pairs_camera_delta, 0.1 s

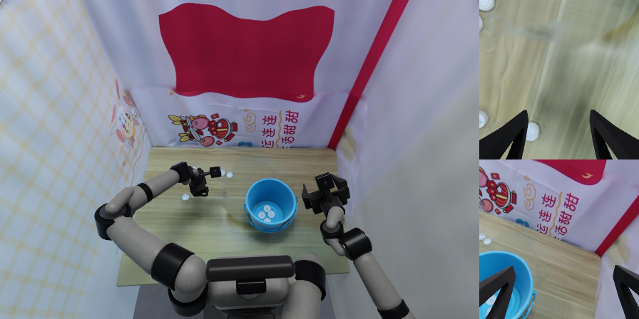R 253 73 846, -11 -59 80, 93 -34 -13, 89. L -155 130 1156, 26 50 82, 28 78 -57, 56. Camera 1179, -1 -54 -84

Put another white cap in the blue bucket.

L: position x=-32 y=+8 z=+19 rotation rx=+0.3 ry=-1.3 rz=-1.2 grip=+1
